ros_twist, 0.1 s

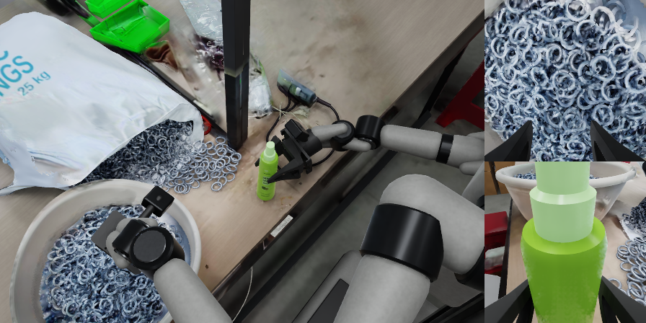R 399 51 113, 30 94 -18, 95 -31 0, 48. L 464 382 183, 26 -7 -96, -96 -13 -25, 46. Camera 98 488 1019, 34 -40 -85, -76 -65 0

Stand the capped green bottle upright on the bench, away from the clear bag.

right_twist: {linear: {x: 0.001, y: -0.001, z: -0.004}, angular: {x: -0.02, y: 0.00, z: -0.03}}
right_gripper: {position: 0.075}
left_twist: {linear: {x: 0.000, y: 0.000, z: 0.000}, angular: {x: 0.00, y: 0.00, z: 0.00}}
left_gripper: {position: 0.046}
